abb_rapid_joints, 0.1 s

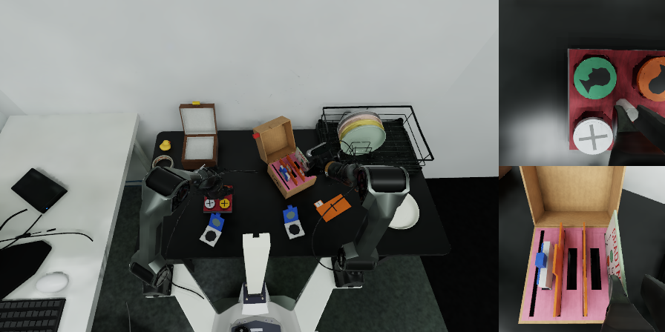R joints -2 106 -39 -57 -24 33, 394 -249 136, 63 31 -72, 44 -90 0, 21. L joints -32 120 -56 13 22 -44, 311 127 45, 15 0 -99, -5 -100 0, 13. Camera -167 10 1078, 51 -2 -86, -5 -100 -1
T_ROB_R: MoveAbsJ [-2.4,105.5,-39.5,-57.1,-23.6,33.0], vmax, fine, tool0;
T_ROB_R: g_MoveTo 21.1;
T_ROB_L: MoveAbsJ [-31.6,120.0,-55.5,13.1,22.2,-44.0], vmax, fine, tool0;
T_ROB_L: g_MoveTo 12.8;

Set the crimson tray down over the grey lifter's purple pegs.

T_ROB_R: g_MoveTo 21.6;
T_ROB_L: MoveAbsJ [-31.5,120.2,-55.4,13.0,21.8,-43.3], vmax, fine, tool0;
T_ROB_L: g_MoveTo 27.8;
